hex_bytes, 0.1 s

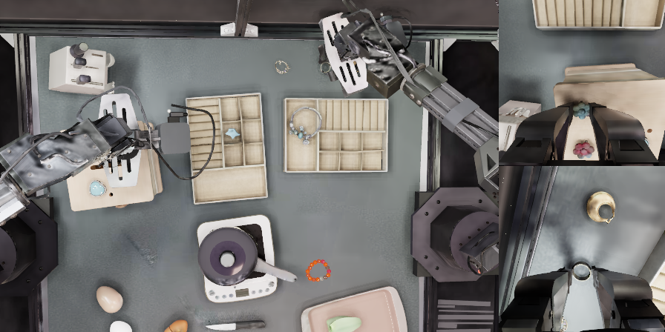R 223 855 147, 1 100 -1, 36 -2 -93, 21. L -158 744 -6, -1 100 0, 7 0 -100, 15. Camera 868, 7 99 -7, 100 -7 0

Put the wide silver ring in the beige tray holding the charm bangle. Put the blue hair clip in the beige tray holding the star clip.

80580676C800800800FFF8007FF79B800800800FFF
